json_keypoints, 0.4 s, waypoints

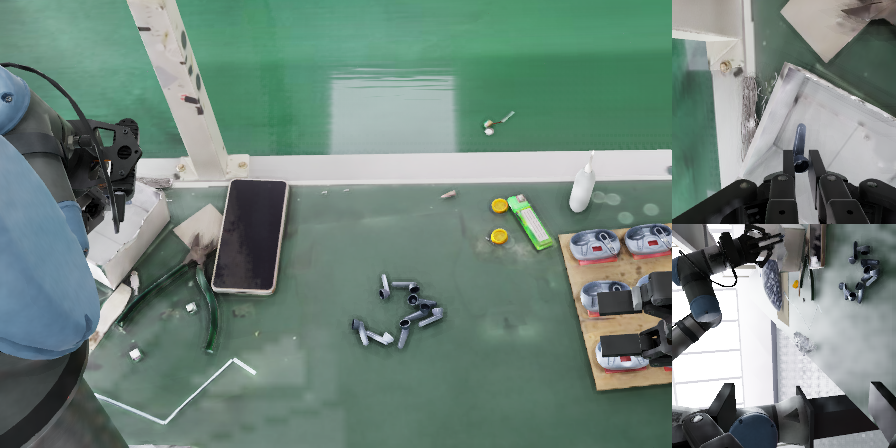R 347 -169 151, 2 98 -20, -1 -20 -98, 88. L 558 386 68, 31 0 -95, -95 0 -31, 12. Camera -1 2 879, 54 10 -84, 5 -100 -9
{"right": {"points": [344.6, -286.2, 175.2, 346.9, -157.8, 203.4, 346.1, -179.6, 98.1]}, "left": {"points": [521.3, 386.0, 181.8, 543.1, 386.3, 62.7, 573.7, 386.3, 72.6]}}

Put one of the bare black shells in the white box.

{"right": {"points": [344.6, -286.2, 175.3, 346.9, -157.8, 203.6, 346.2, -179.6, 98.3]}, "left": {"points": [520.6, 385.4, 154.9, 547.9, 385.6, 37.6, 567.2, 385.6, 43.8]}}
